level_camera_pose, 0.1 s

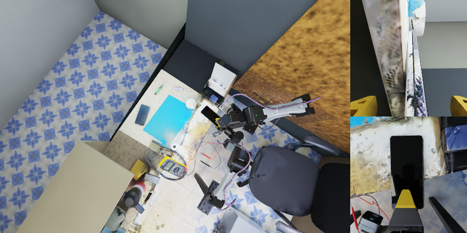R 292 934 171, -29 92 27, 68 0 73, 92. L 292 1114 159, -73 0 68, 1 -100 1, 55. Camera 1120, 0 99 17, 100 0 0
R573734293471592527568500573092 L573778290427500568501400501055

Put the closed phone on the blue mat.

R572737293469591528568500573093 L575778289427500568501400501056
